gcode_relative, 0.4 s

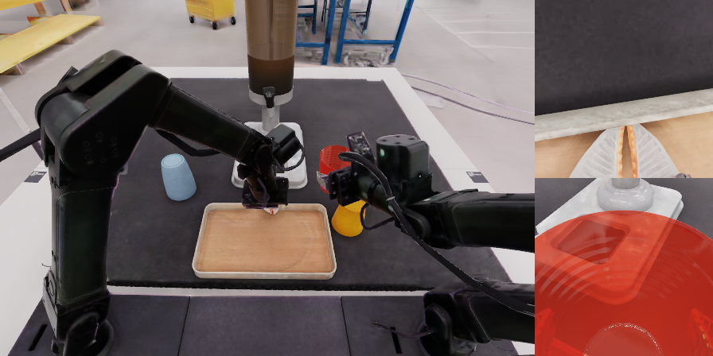R 300 -149 148, 83 37 -41, 41 -91 1, 68. L 301 -14 21, 20 -19 -96, -12 -98 16, 3. Camera -138 -6 545, 72 0 -69, 0 -100 0

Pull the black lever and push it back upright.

T1 G91 G1 X0.0 Y0.0 Z0.0 A0.0 B0.0 C0.0 S57.5
T2 G91 G1 X5.2 Y0.3 Z0.2 A-0.2 B-0.3 C0.3 S4.2
